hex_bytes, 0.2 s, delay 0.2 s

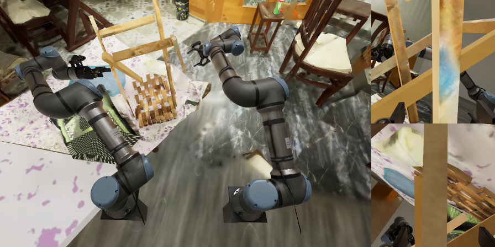R 20 830 989, -86 47 -21, 45 50 -74, 88. L -450 761 814, 99 -12 -11, -15 -41 -90, 88. Camera 1008, -1 85 53, 100 1 0

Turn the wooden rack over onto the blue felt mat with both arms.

8107F481580A7ED80A0007FD7F78097F6803803000
